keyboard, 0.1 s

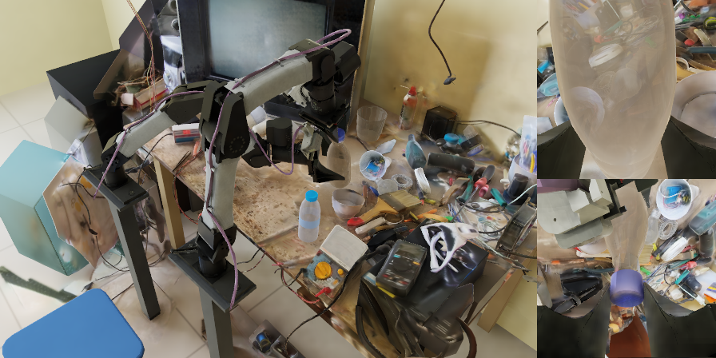R 174 635 934, 17 92 36, 61 -38 69, 31. L 209 783 987, 96 -5 -29, -25 39 -89, 64. Camera 894, 0 64 77, 100 0 0

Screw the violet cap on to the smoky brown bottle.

R> f2 w1 q3 l1 x31 L> x42
